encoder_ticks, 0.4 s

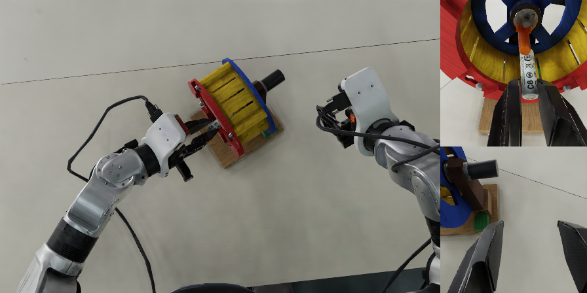R joints -43 -70 4 -11 79 71 1, 348 -191 152, 68 34 -65, 44 -90 0, 44. L joints -35 36 -28 -4 -37 25 -27, 339 -4 94, 48 -83 -28, -87 -50 2, 13. Camera 87 -5 919, 26 -2 -97, -6 -100 0
1562,1248,2096,1928,2942,2857,2063,44,1645,2458,1727,2005,1630,2330,1737,13

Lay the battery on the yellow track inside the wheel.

1562,1248,2096,1928,2942,2857,2063,45,1611,2418,1702,2050,1652,2334,1755,0
